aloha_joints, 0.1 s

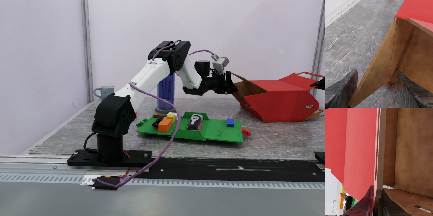R joints -37 108 64 -9 -74 19, 388 -384 139, 70 68 -22, 7 -38 -92, 3. L joints -30 153 111 45 29 -1, 562 -120 93, 50 -86 4, -86 -50 0, 36. Camera -551 157 300, 96 4 -26, 4 -100 0
[-0.529, 2.678, 1.936, 0.788, 0.511, -0.018, 0.41, -0.641, 1.892, 1.111, -0.150, -1.283, 0.325, 0.03]

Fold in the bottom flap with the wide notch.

[-0.529, 2.677, 1.935, 0.798, 0.511, -0.020, 0.42, -0.641, 1.892, 1.111, -0.150, -1.283, 0.325, 0.00]
